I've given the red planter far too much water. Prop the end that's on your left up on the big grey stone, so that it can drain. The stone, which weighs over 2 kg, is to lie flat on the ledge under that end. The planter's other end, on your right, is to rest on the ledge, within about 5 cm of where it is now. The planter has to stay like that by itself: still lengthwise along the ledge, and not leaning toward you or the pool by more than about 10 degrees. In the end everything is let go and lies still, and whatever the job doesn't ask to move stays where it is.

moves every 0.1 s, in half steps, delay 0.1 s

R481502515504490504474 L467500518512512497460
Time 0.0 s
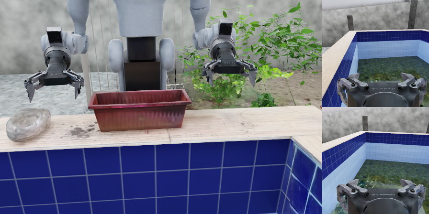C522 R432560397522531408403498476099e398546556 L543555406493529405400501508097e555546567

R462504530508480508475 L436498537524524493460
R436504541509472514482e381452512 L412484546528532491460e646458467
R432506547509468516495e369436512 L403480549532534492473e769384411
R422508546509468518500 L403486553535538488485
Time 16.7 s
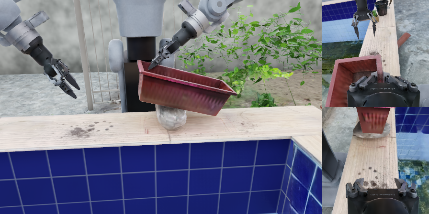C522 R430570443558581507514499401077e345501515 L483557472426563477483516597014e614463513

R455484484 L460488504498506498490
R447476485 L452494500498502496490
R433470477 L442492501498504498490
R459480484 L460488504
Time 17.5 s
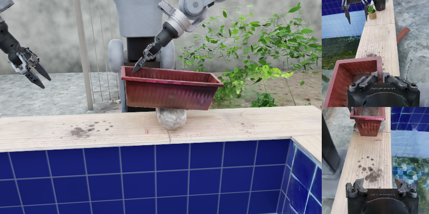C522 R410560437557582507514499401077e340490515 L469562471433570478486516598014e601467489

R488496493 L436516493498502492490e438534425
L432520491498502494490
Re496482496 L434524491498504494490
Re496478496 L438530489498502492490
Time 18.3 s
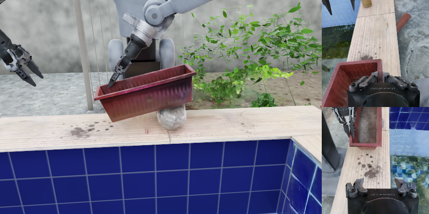C522 R409560437557582508514500401077e339486514 L449576470444580479489517598014e571474464

L476518491500500496490e449484475
Re496482498 L474518493500500496490e439476471
Re496480498 L474514493498502496490
L484512493
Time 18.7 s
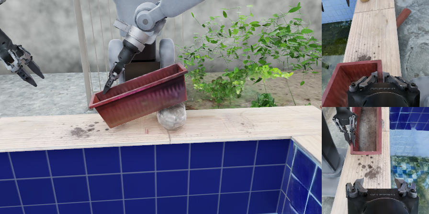C522 R409560437557582507513500401077e339485514 L446580469447582480490517598014e563473460

L484508493
L484506493498500498490e469486488
L484506495e463482486
L488510497
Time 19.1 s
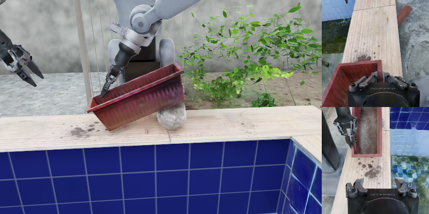C522 R409560437557582508513500401077e339484514 L443582468448583479490518598014e558473459

L492514498500502496490
Re498484498 L496516500
L500500500500500500490
R500500500 L500500500
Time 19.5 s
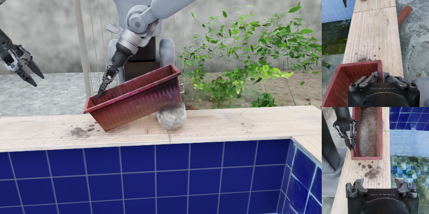C522 R409559437557582507513500401077e339483514 L441581468447582479490518598014e555472458

L506496500
R504502502 L506496498
L506496498
L504500498
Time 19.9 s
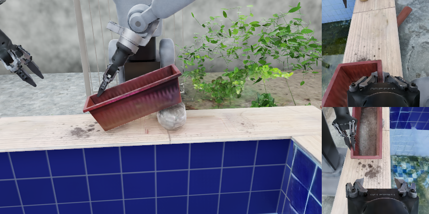C522 R409560437557582508513500401077e339483514 L441581468447582479490518598014e556472458

L504500496
L504500496
L504500498
L504500496
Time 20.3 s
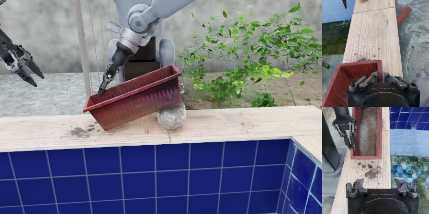C522 R410560437557582507513500401077e339482514 L442581468447582479490518598016e556472458

L504500496500500498533
L504500496500500498533
L500498498500500500527
L498500502500500500509
hold
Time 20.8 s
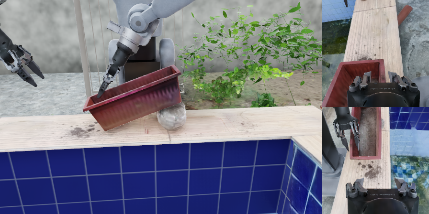C522 R410560437557582507513500401077e339482514 L442581468448583479490518598045e556471458

hold
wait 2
L504470502
L506442502
L508420496
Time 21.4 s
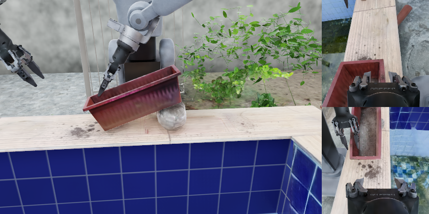C522 R409560437557582507513500401077e339482514 L443574468448583479490518598045e558465459

L512416495
L517414489e525406515
L519414485e523396521
L523416475
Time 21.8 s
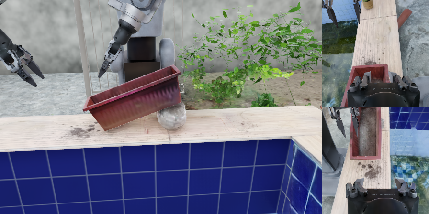C522 R410560437557582507513500401077e339482514 L446559465448583479490518598045e563452462

L523414471
L513448481e521442525
L502484494e500468510
L504504506
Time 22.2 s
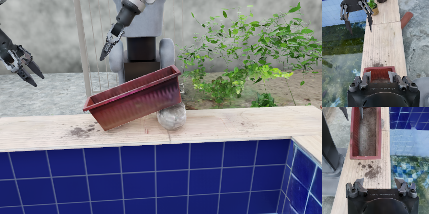C522 R410560437557582507513500401077e339482514 L449548461448583479490519598045e568441466

L502502504
hold
hold
hold
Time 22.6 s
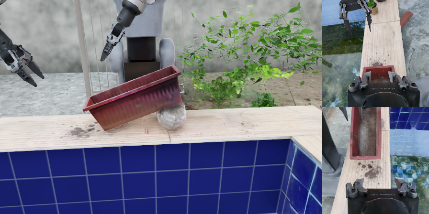C522 R410560437557582507513500401077e339482514 L449548461448583479490518598045e567440466

hold
hold
hold
hold
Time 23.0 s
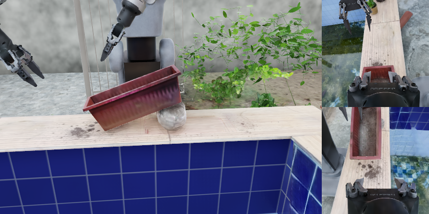C522 R410560437557582507513500401077e339482514 L449548462448583479490518598045e567440466

hold
hold
hold
hold
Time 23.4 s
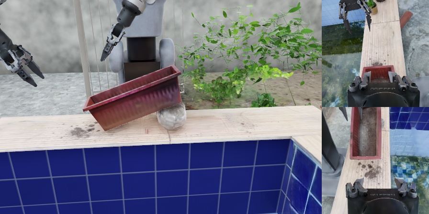C522 R410560437557582507513500401077e339482514 L449548462448583479490518598045e567440466

done
